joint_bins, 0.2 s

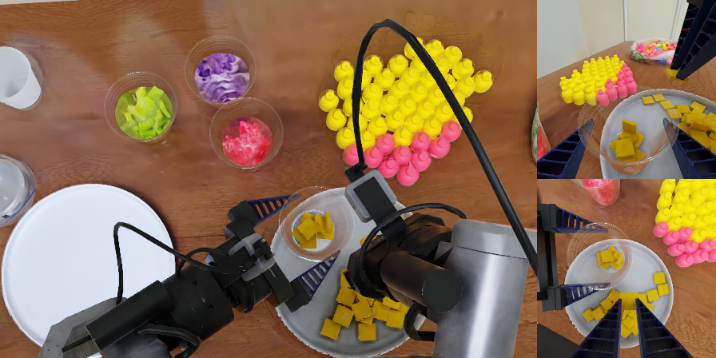R joints -31 -55 46 -145 -40 91 -40, 251 -130 122, 30 21 -93, 47 -88 -4, 20. L joints -18 40 -67 -98 56 -13 121, 284 -64 71, 48 -86 -20, -87 -48 0, 88. Camera 174 5 1003, 19 -1 -98, -8 -100 0

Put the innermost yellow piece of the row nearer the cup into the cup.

113 150 136 139 134 138 132 21 128 128 128 128 128 128 128 201
